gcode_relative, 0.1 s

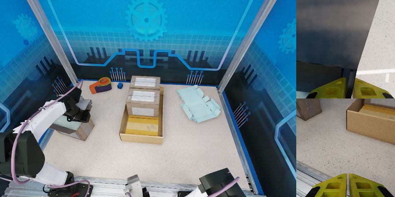R 31 5 136, 82 37 -43, 41 -91 0, 2. L 327 309 120, 24 -4 -97, -7 -100 2, 6. Camera -83 -67 818, 65 4 -76, 6 -100 0

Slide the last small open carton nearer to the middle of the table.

T1 G91 G1 X0.0 Y0.0 Z0.0 A0.0 B0.0 C0.0 S0.9
T2 G91 G1 X-8.5 Y-10.3 Z0.3 A0.1 B0.1 C0.1 S5.9
